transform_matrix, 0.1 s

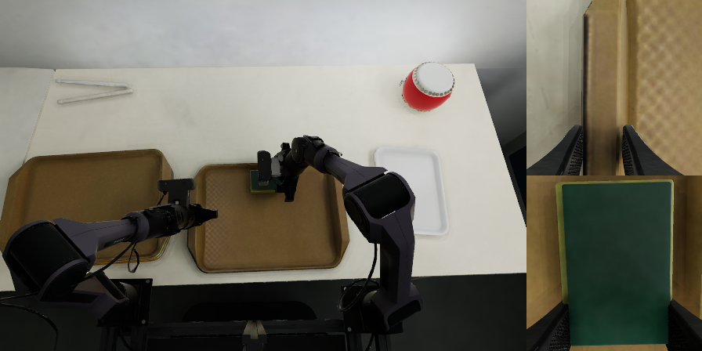R 333 -69 23, 1 25 -97, 100 8 3, 56. L 220 165 38, 33 -7 -94, 8 -99 10, 27. Camera -12 -13 942, 36 -1 -93, 3 -100 2
right matrix: -0.085 0.996 0.013 0.333 0.966 0.079 0.248 -0.069 0.246 0.034 -0.969 0.023; gripper: 0.056
left matrix: 0.940 0.077 0.333 0.220 0.106 -0.992 -0.070 0.165 0.325 0.101 -0.940 0.038; gripper: 0.027

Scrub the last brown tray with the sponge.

right matrix: -0.077 0.997 -0.019 0.284 0.967 0.079 0.241 -0.074 0.242 0.000 -0.970 0.017; gripper: 0.015
left gripper: 0.000
